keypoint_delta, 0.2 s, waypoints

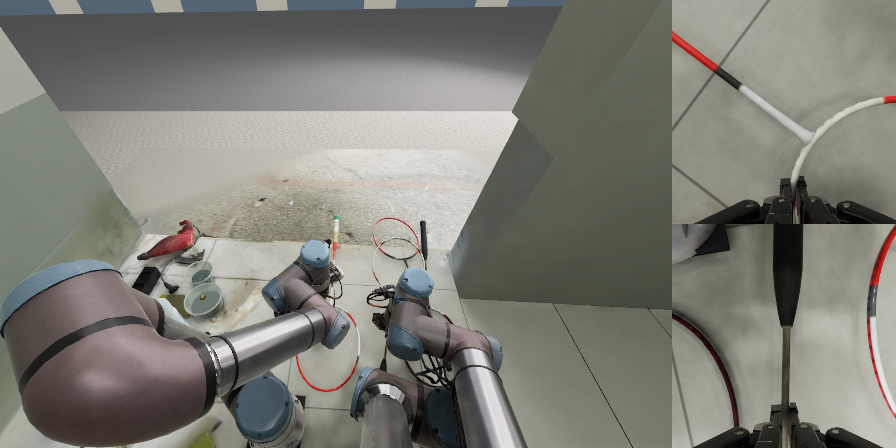R 185 847 354, -5 100 3, -96 -5 27, 7. L -42 859 440, -1 100 2, 55 2 -83, 6. Camera 913, 2 72 70, 100 -2 0

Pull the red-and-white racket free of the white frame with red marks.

R496509500500499499515501495 L503508498489501507495500497
